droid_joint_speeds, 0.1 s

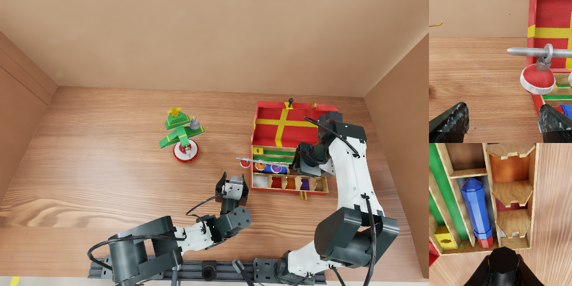R joints -11 102 91 -80 -11 86, 320 -286 158, 1 23 -97, -99 15 2, 17. L joints -68 108 42 46 -58 -21, 290 -75 134, 98 -12 -18, -12 -99 3, 49. Camera 54 -19 862, 45 2 -89, 3 -100 -1

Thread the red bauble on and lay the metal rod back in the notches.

[-0.30, 0.10, 0.14, -0.14, -0.03, -0.40, 0.86, 0.14, -0.15, -0.19, 0.13, 0.65, 0.25, 0.48]
